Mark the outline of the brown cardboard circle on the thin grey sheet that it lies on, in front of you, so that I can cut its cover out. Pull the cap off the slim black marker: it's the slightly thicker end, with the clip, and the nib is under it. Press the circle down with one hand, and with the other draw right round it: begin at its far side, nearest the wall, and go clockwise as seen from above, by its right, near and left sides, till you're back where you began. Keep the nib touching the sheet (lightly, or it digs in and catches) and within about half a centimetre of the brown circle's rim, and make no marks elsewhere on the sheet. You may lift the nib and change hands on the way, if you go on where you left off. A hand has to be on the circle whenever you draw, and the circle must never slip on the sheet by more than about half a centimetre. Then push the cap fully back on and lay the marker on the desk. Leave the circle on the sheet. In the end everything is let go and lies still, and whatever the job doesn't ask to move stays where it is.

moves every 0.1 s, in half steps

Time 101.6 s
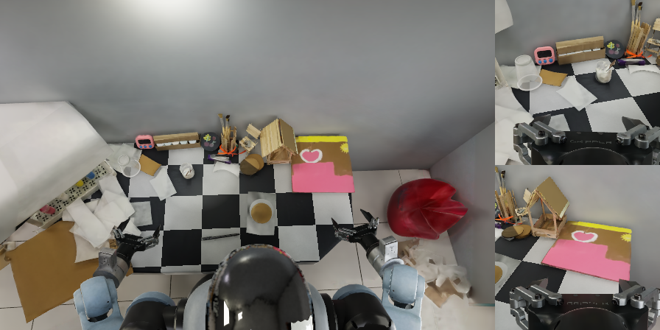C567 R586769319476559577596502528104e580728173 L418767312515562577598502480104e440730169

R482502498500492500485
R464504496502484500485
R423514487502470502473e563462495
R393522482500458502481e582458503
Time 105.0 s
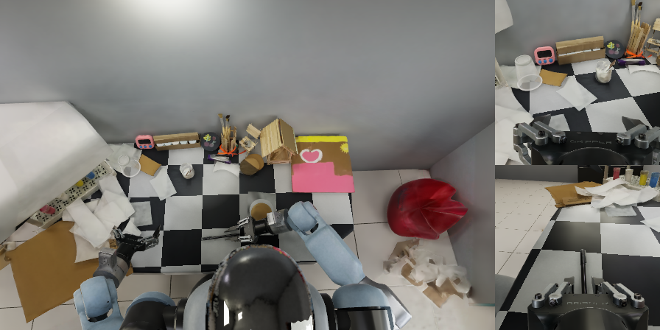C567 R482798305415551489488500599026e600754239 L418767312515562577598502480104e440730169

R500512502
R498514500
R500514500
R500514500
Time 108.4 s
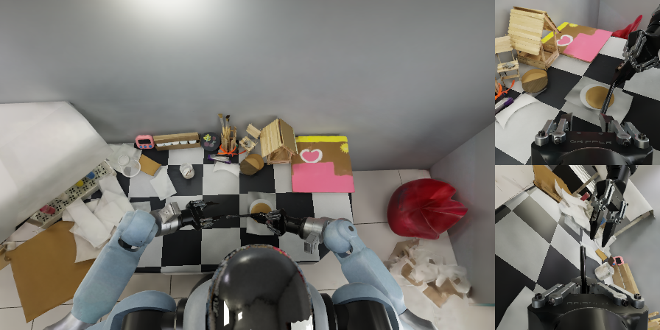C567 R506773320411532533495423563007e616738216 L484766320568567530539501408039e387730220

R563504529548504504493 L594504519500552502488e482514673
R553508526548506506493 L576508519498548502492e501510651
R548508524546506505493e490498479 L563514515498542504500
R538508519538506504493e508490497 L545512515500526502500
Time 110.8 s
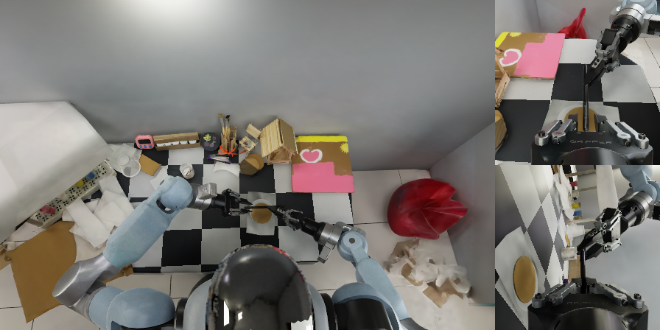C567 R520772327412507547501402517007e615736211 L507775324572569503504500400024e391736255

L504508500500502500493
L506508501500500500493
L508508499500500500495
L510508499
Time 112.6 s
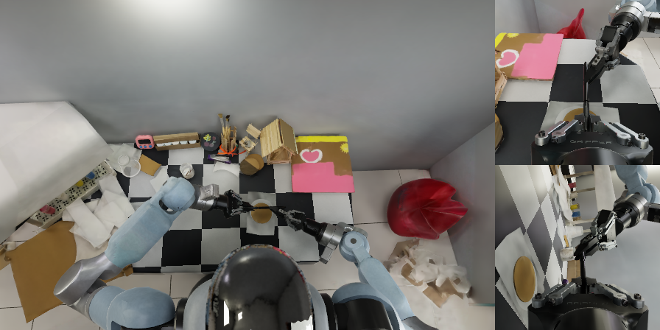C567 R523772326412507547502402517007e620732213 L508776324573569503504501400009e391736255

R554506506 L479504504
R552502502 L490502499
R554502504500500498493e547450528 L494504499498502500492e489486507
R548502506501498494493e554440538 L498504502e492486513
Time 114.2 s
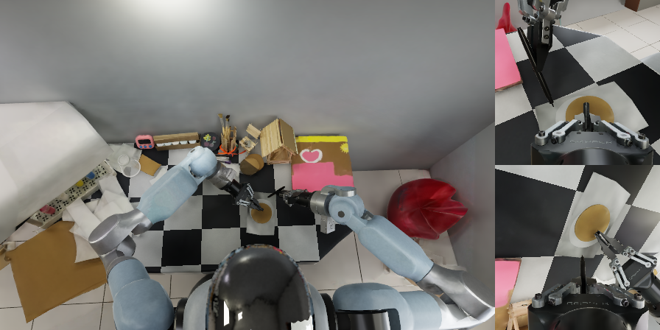C567 R525778340442571539419456461007e636717248 L515795327564568465452500412009e408734286

R461504487520482462493e481520556 L498522504
R465500490517486472493e489504557 L494520501e490482513
R484504496512492483493 L492518501e486476515
R485502492505494494493 L486518500
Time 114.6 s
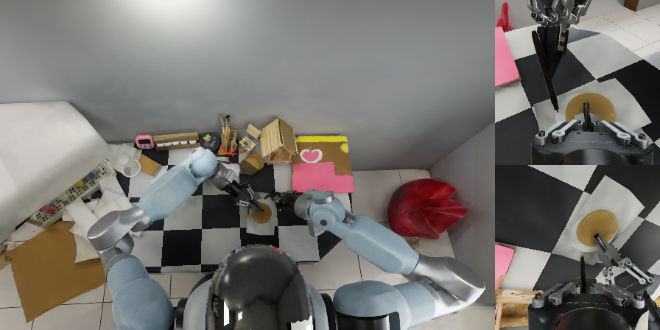C567 R520779338452577542417474451007e633720257 L515797327565568465452501413009e407732288

R496502496 L488516501
Re505488513 L488516501
Re505486513 L488514501
L488514501
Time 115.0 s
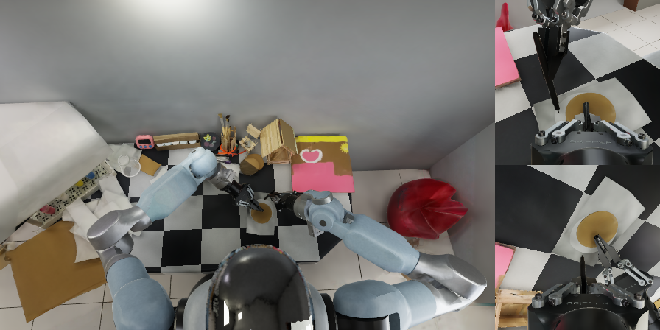C567 R520780338452577542417475450007e634719258 L515797327565568465451501413009e407732288

L488514501
L488514501
L488514501
L488514501
L488514501
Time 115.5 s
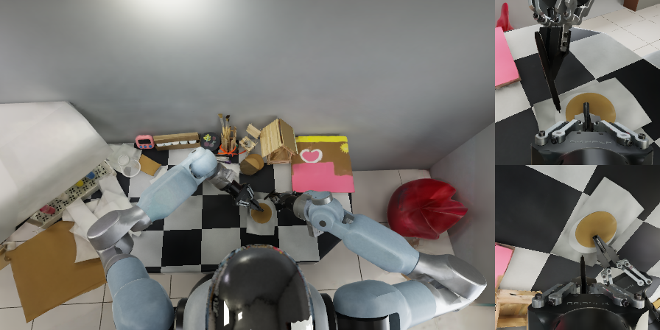C567 R519780338452577542417475450007e634719258 L515797327565568465451501413009e407732288

L488514501
L488514501
R494506499 L488516501
R488512497 L486518500
R482520496e495498522 L486518500
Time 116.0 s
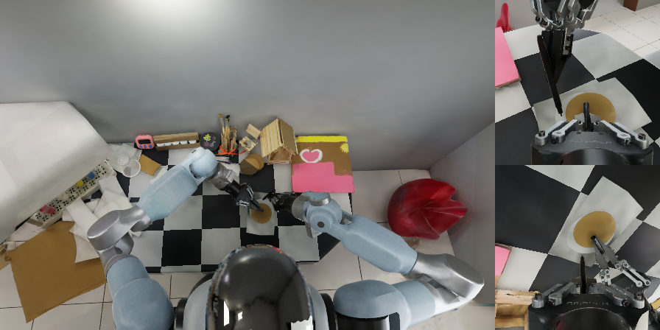C567 R517781338451576542417475450007e633720259 L515797327565568465451501413009e407731288

R486528496e497492526 L486518500e491484509
R496522498 L486518500e489480511
R500516500 L486518500
R500510504 L486516500
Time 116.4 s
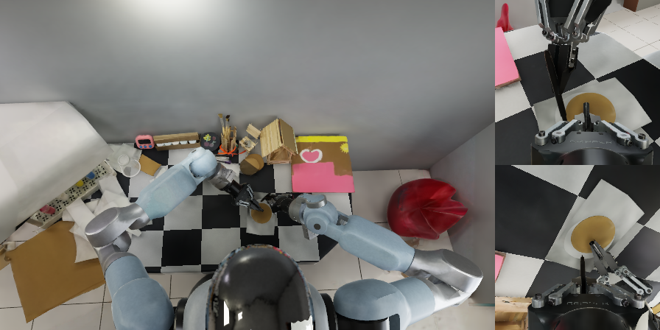C567 R516784337452577542417476450007e633719261 L515797327565567465451501413009e406729289

R500510502e504484519 L486516500
R502508500e508478519 L486516500
R506506501 L486516500e493484509
R504506500 L486516500e491480511
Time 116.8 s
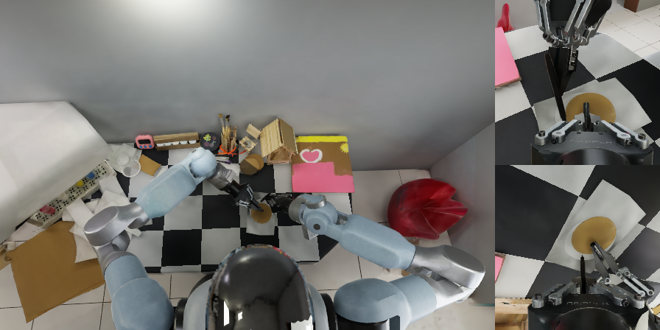C567 R516785337452577542417475450007e634716263 L515797327565567465452501412009e406728290

R506504501 L486518500
R514504500e509476507 L486518500
R518504498e513470506 L488516501
R521504496 L488516501
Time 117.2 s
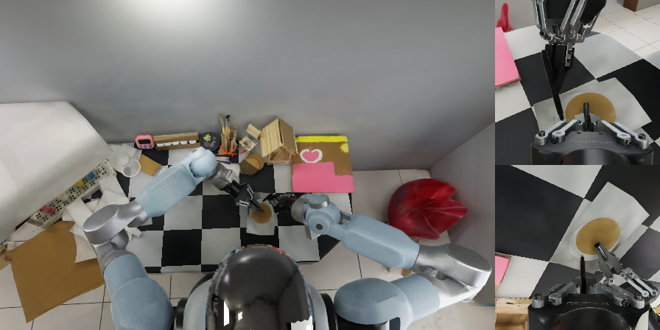C567 R519785337452576543417475450007e636712264 L515797327565567465451501413009e405727291

R519504492 L486516500
R519504490 L488516501e495486507
R518504486 L488516501e493484509
R516504484 L486518500
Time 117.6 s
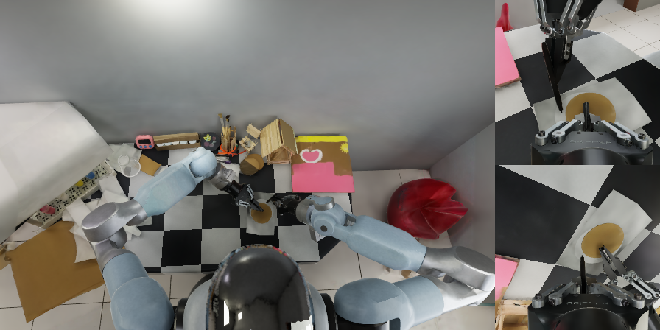C567 R522785336452576543417475450007e638708261 L515797327565568465451501413009e405725292

R516504484 L486516500
R514504483 L488516501
R514504482 L488516501
R512504481e509476495 L488516501
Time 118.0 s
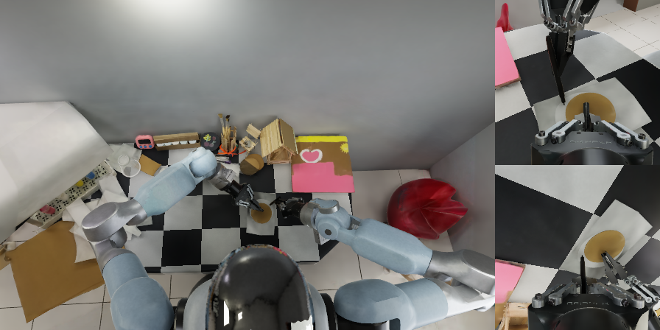C567 R525785334452576543417475450007e640705259 L515797327565568465451501413009e405725292

R510504479e509478495 L488516501
R508504479 L488516501
R508504479 L488516501e495488507
R507504479 L488518501e495486507
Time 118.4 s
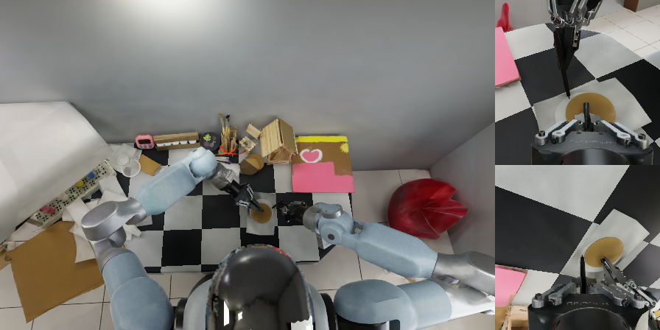C567 R527785330452576543417476450007e641701257 L515797327565567465452501413009e405724293

R507504477 L486518500
R505504476 L486516500
R503504474 L488516501
R501504474 L488516501
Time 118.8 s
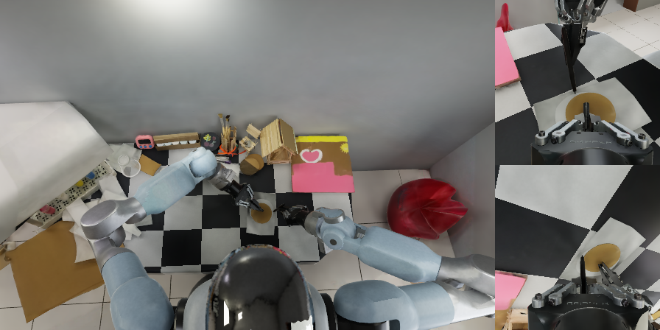C567 R528785327452576543417476450007e642698255 L515797327565567465451501413009e404723293

R499504474 L488516501
R497504475 L488516501
R497504475 L488518501
R495504475 L488516501
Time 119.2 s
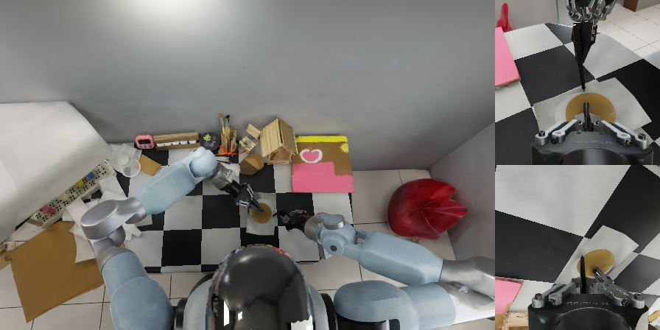C567 R527785323452576543417475450007e643698254 L515797327565567465451501413009e404723293

R495504477 L488516501
R491504477 L488516501
R488504479 L488516501
R484504478 L488516501e495490506
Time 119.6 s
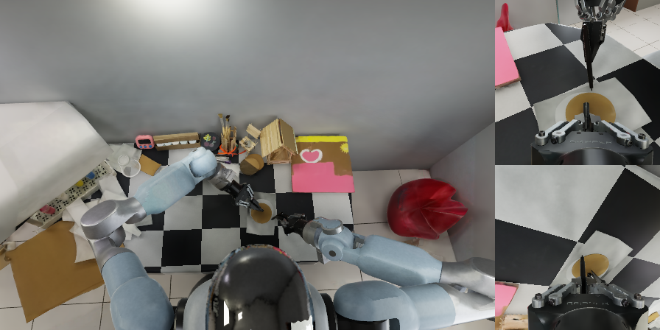C567 R526785320452576543417476450007e643698254 L515797327565567465451501413009e404723293

R484504478 L488516501e495488506
R482504480 L486518500
R480504482 L486516500
R480504484 L488516501
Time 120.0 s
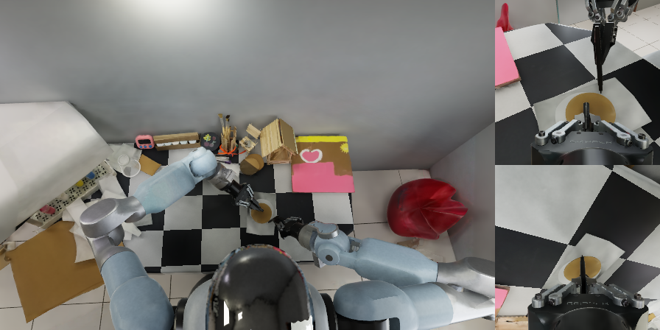C567 R523785317452576543417476450007e642701255 L515797327565567465451501413009e404722294

R480504486 L488516501
R479504488 L488516501
R477504489 L488516501
R479504493 L488516501
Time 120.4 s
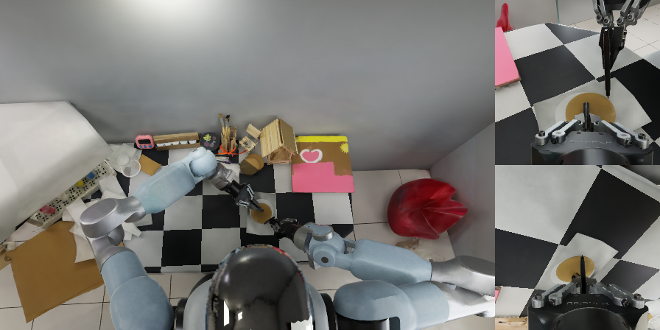C567 R519785316452576543417476450007e640705256 L515797327565568465451501413009e404722294

R479504493 L488516501
R480504498 L488516501
R480504500 L488516501
R481504504 L488516501
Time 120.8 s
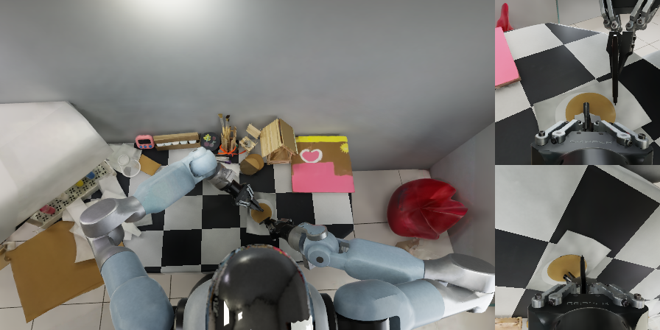C567 R515785316452576543417475450007e638710258 L515797327565568465451501413009e404722294

R483504506 L488516501
R483504508 L488516501
R485504510e485530508 L488516501
R486504513 L488516501
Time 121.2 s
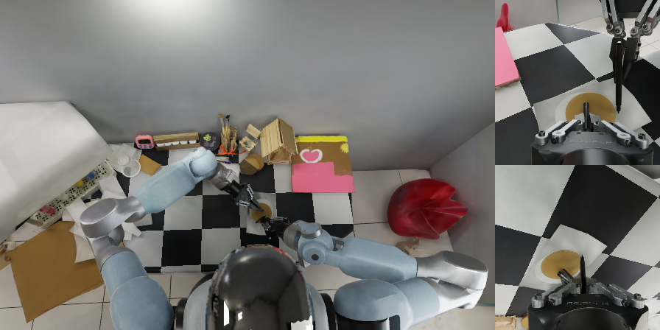C567 R511785317452577542417475450007e636714260 L515797327565568465451501413009e404722294

R488504515 L488516501
R488504515 L488516501
R490504519 L488516501
R492504519 L488516501
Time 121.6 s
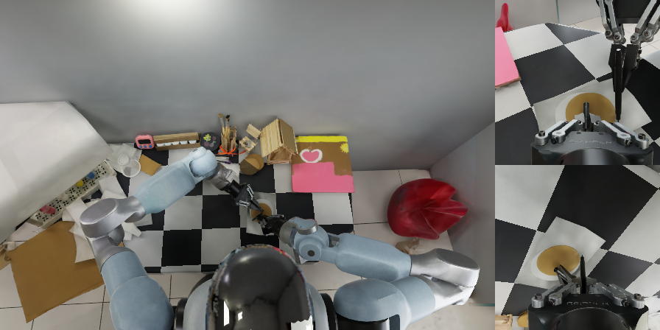C567 R508785320451577542417475450007e633718262 L515797327565568465451501413009e404722294

R494504519 L488516501
R496504520 L488516501
R496504520 L488516501
R498504516 L488516501e498490504
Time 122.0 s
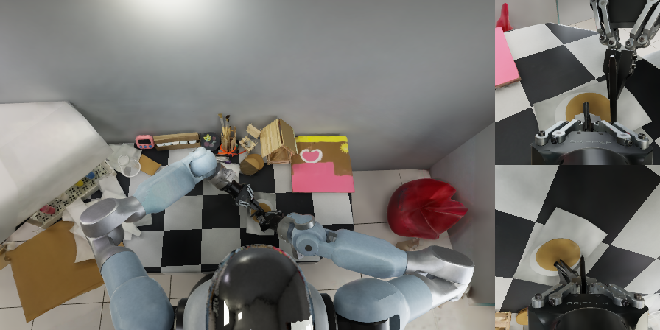C567 R507785323451576542417475450007e631720265 L515797327565567465451501413009e404721294

R501504510 L488516501e498490504
R499500506e498494516 L486518500
R497494506e498492520 L488516501
R503476494 L488516501
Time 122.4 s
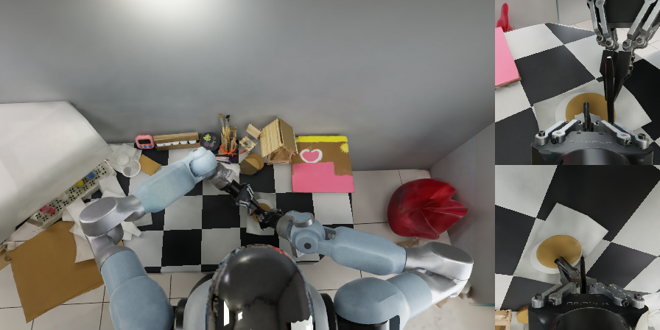C567 R507784324452577542417475450007e632718266 L515797327565567465451501413009e404720295

R506460483 L488516501
R521442472 L488518501
R540436468 L488518501
R563442491 L488516501
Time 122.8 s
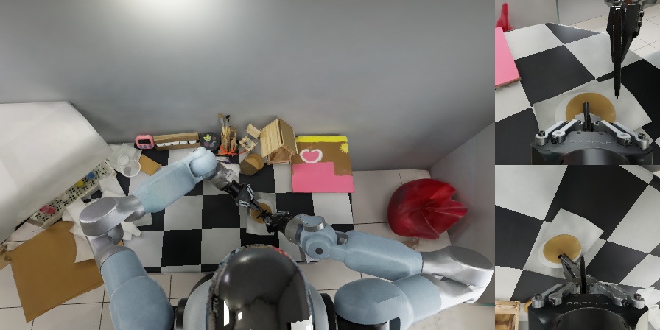C567 R513774319452577542417475450007e637709262 L515797327565567465451501413009e404720295

R573448512 L488516501
R578468543 L488516501
R568486556 L488516501
R552500552 L488516501
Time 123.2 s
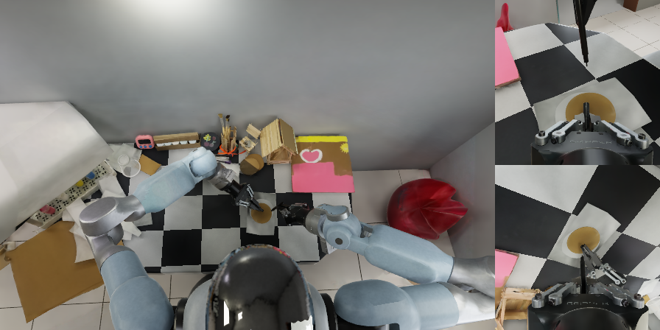C567 R526768325451577542417475450007e644692254 L515797327565567465451501413009e404720295

R538502541 L488518501
R516500518 L488518501
R509500509 L488516499
L488516501
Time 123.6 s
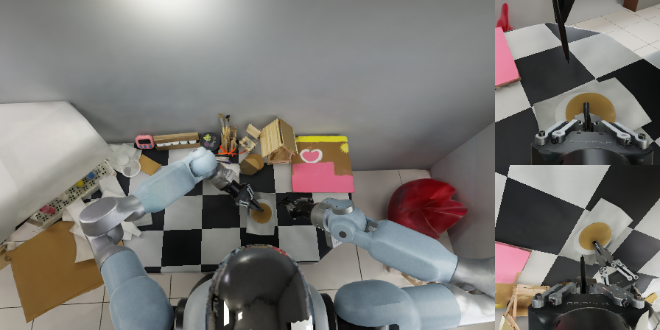C567 R530768329452577542417475450007e644690254 L515797327565567465451501413009e404720295

L488516501
L488518501
L488518501
L488516499
L488516499
L488516501
L492512499
L496506500
L500492500
L504480500500498502492
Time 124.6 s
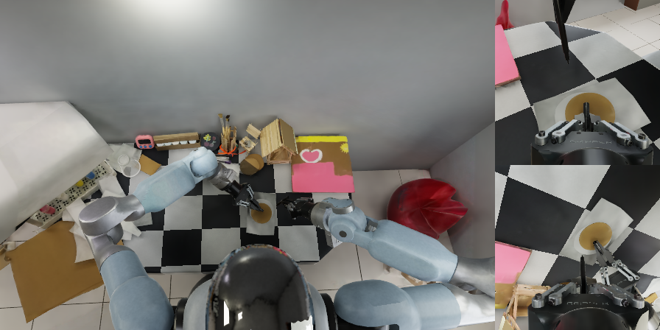C567 R530768329452577542417475450007e644690254 L515797327564569465452500412009e403720294

L506474499500486500492
L506474499502476498492
L506484487500462496492
L510492479500452496492
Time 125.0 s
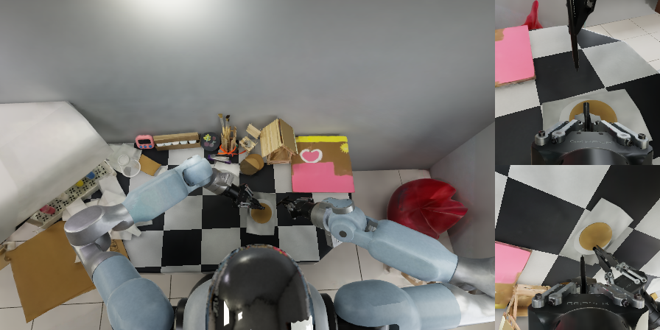C567 R530768329452577542417475450007e644690253 L516793328571568482474501403009e395720286

L510498469498448496492
L516492468499446494492e457530400
L514494465501446494492e468534398
L516492466499444494492
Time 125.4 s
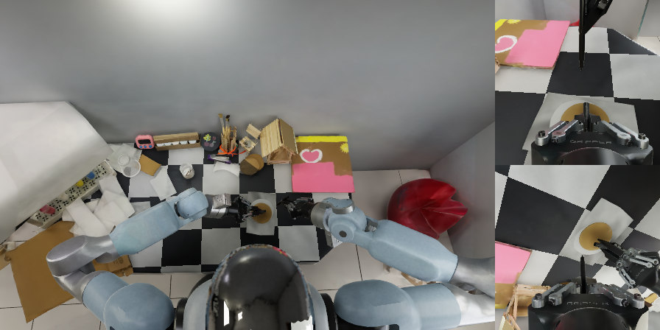C567 R530768329452577542417475450007e644690253 L517794324574567513515502401009e387725267

L514494467499446494492
L513492471499446494492
L509496477498452496492
L510496481498460496492
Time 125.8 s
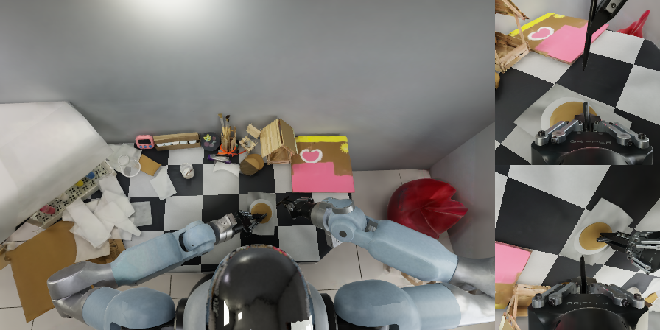C567 R530768329452577542417475450007e644690253 L518793321565565539551501414009e387732253

L507502489498472496492
L505508493498482498492
L500516500500490500492e506504503
L502518498e501498512
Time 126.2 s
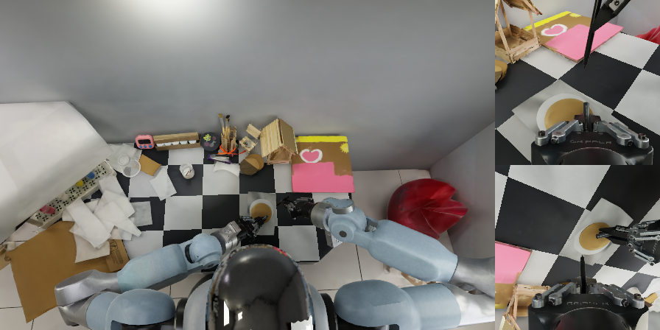C567 R530768329452577542417475450007e644690253 L519795320561564546560500420009e389735249

L494524497
L488526497
L488526497
L489526495
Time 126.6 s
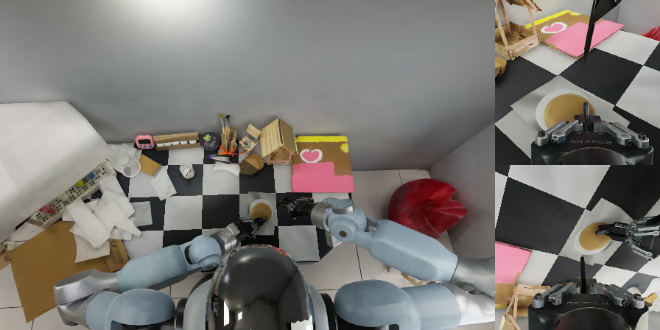C567 R530768329452577542417475450007e644690253 L519797320562563547560500420009e389735249

L489524495
L489522493
L489522493
L489522493
L489522495
L489522495
L489522493
L489522493
R483502508 L489522493
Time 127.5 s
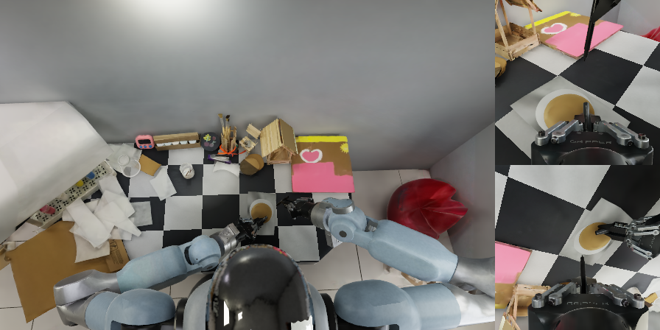C567 R530769329452577542417475450007e644692255 L519797320562562547560500420009e389735249

R468506516 L489522495
R436512517 L489522495
R416522510 L489522493
R405534489 L489522493
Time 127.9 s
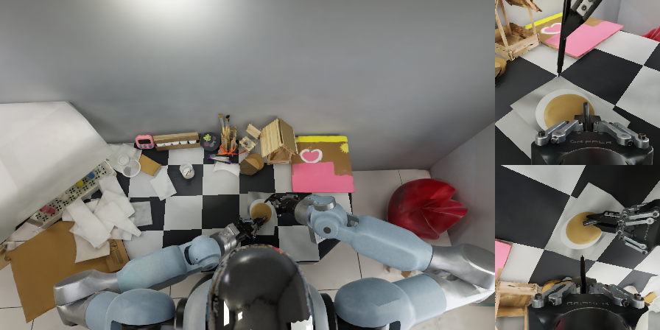C567 R517772332452577543417476450007e638707264 L519797320562562547560500420009e389735249

R412540478 L489522493e495492509
R439544471 L489522495e495490511
R461542467 L489522495
R490538469e494510501 L489520493
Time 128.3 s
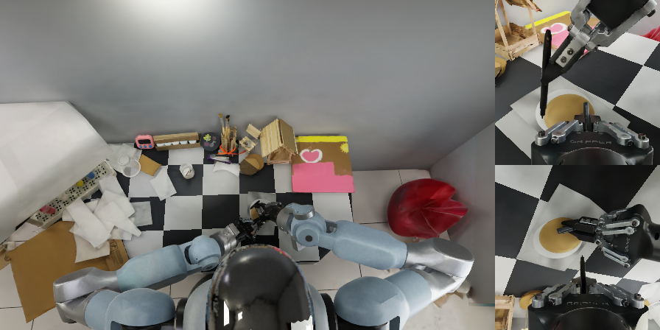C567 R506779327452576543417475450007e631718269 L519797320562562547560500420009e388734250

R500532464e505494493 L489520493
R507526475 L489522495
R500520480 L489522495
R499512490 L489520493
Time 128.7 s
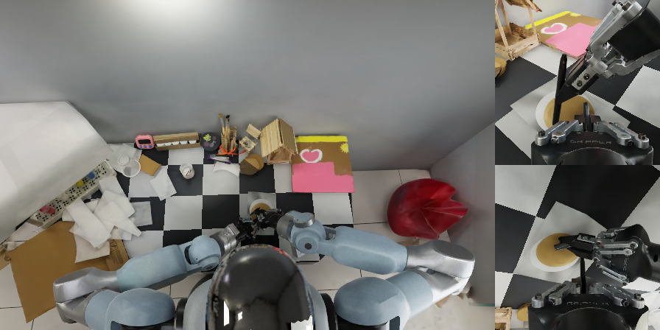C567 R507783324452577542417475450007e631718268 L519797320562562547560500420009e388734251

R500510496 L489520493e495490511
R500508498 L489522495e494490513
R501508494 L489522493
R501508494 L489520493
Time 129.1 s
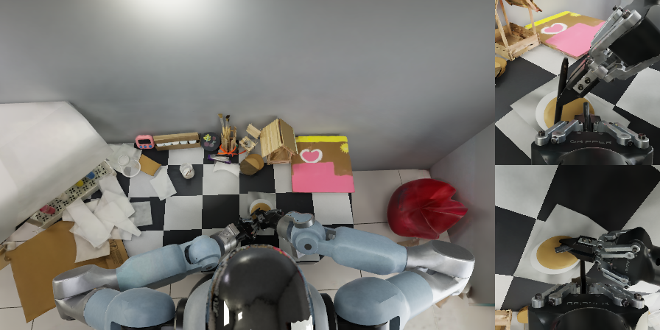C567 R507785324452577542417475450007e631718268 L519797320562562547560500420009e388733252

R503508494 L489520493
R502506498 L489522495
R500504500 L489522495
R499504506 L489520493
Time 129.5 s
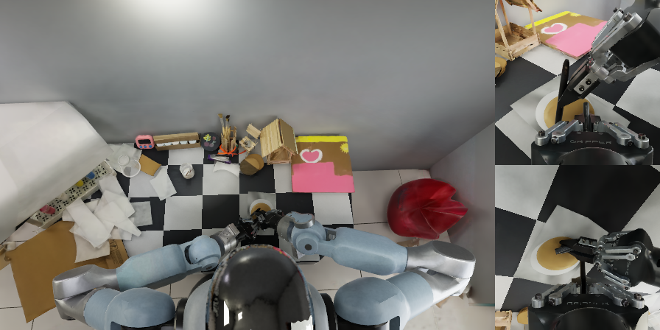C567 R507785324452577542417475450007e632718268 L519797320562562547560500420009e388733252

R497504512 L489520493
R498504516 L489520493e495492509
R500504518 L489522493e495490511
R502504520 L489522493
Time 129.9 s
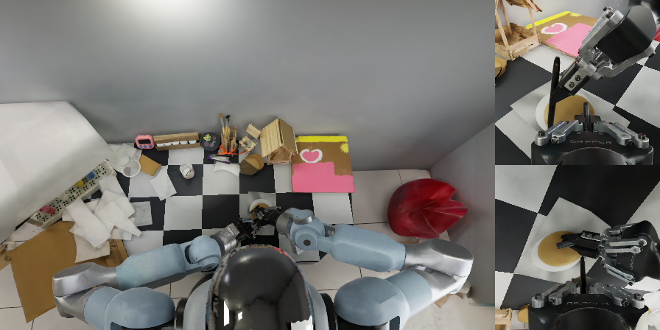C567 R506785327451576542417475450008e631718269 L519797320562562547560500420009e388732254

R502504520 L489520493
R506504521 L489520493
R506504519e500490516 L489522493
R510504519e500488514 L489522493
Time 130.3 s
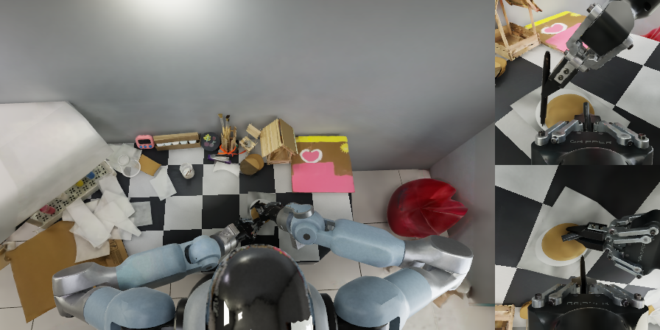C567 R507785331451576542417475450008e631717271 L519797320562562547560500420009e387732254

R512504518 L489520493
R512504516 L489520495
R514504518 L489522495
R518504516 L489522493
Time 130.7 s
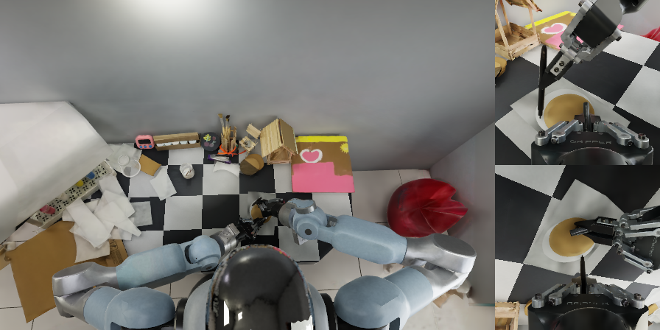C567 R509785334451576542417475450008e631716271 L519797320562562547560500420009e387732254

R518504514 L489520493e497492510
R519504512 L489520493e495492509
R521504512 L489522493
R523504511e510478501 L489522493
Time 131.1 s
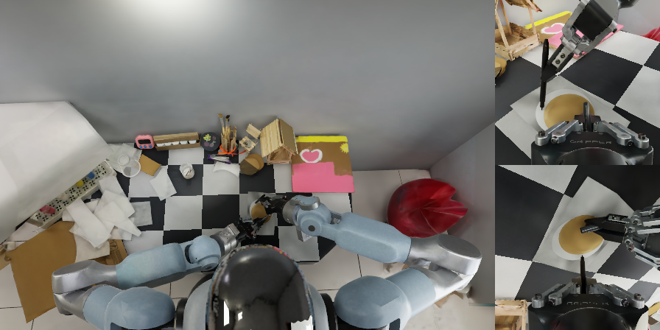C567 R512785336451576542417475450008e633713270 L519797320562562547560500420009e387731255

R523504509e510478501 L489520493
R522506505 L489520493
R522506503 L489522493
R520504498 L489522493
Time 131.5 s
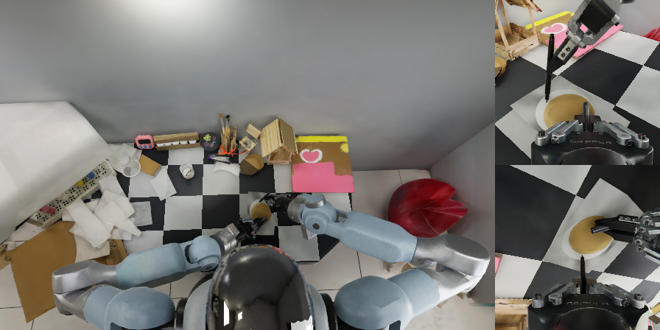C567 R516785337451576542417475450008e635709269 L519797320562562547560500420009e387731255

R520504498 L489520493
R514504498 L489520493
R509504495 L489522493
R505504494 L489522493
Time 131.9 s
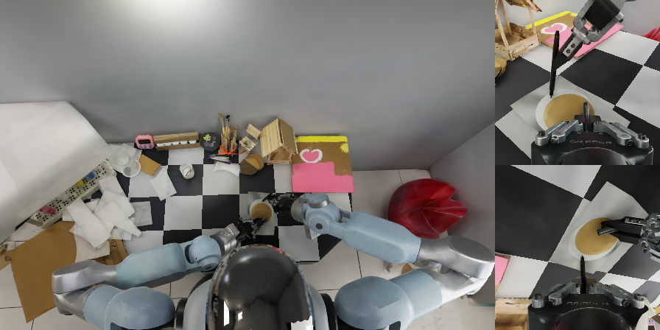C567 R518785338452576542417475450008e636708268 L519797320562562547560500420009e387731256

R503504494 L489520493e497492508
R500504496 L489520495e497492508
R500504496 L489522493
R500504496 L489522493
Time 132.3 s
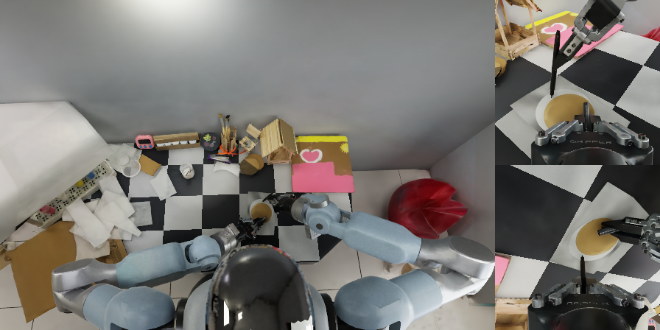C567 R518785337452576543417475450008e637707268 L519797320562562547560500420009e387731257

R500504496 L489520493
R500504496 L489520493
R500504496 L489522493
R498498498 L489522493
R498490498 L489520493
R504478500 L491518495
R510466503 L491516495
R529452509496506514493 L496504500
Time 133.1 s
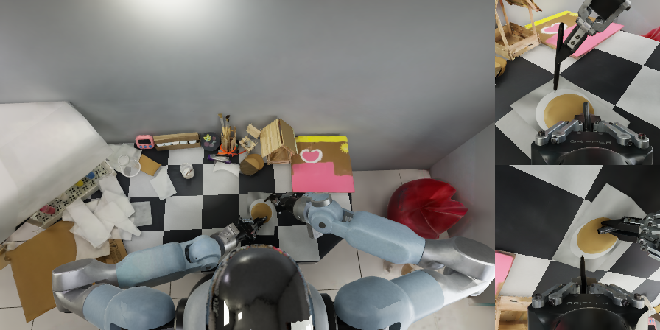C567 R520781337451577541417473451008e638704266 L519797320562563547560500420009e387730257

R543446509489510527493 L502490502
R559450515483516538493 L493480505498504502492
R557458513479518546493 L487470511500508500492
R550470506476520548493 L474462517502516502492
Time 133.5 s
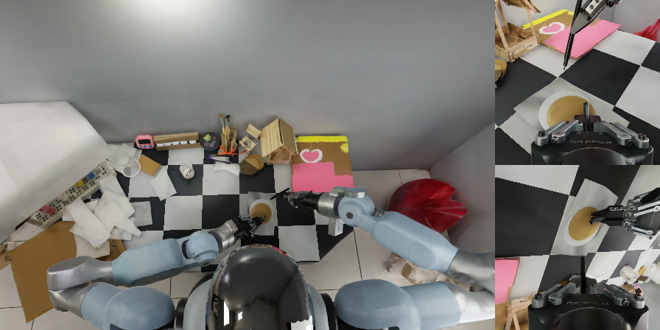C567 R529771337433564537426443465008e644689254 L517794319563565542556499417009e385727258

R532472500476520550493 L476458515502524502492
R514484487474520549493 L471456521504528504492
R506494481474520549493 L471456521502532504492
R499506474474518549493 L471458523502532504492
